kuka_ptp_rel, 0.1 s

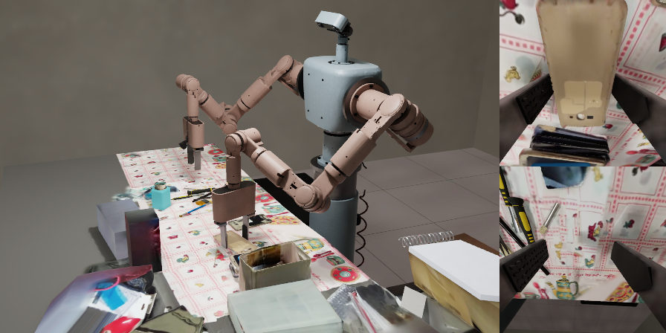R joints -52 66 88 -103 32 138 8, 430 -402 87, 1 2 -100, 6 -100 -2, 82. L joints -130 -96 146 -87 -32 113 8, 444 170 22, -1 1 -100, -96 -30 0, 74. Camera 937 1681 852, -32 -88 -34, -94 34 0

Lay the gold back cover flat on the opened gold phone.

R: GRIP(81.3)
L: PTP_REL {A1 0.34, A2 -2.54, A3 -0.25, A4 -0.70, A5 1.15, A6 2.43, A7 -7.13}
L: GRIP(66.8)
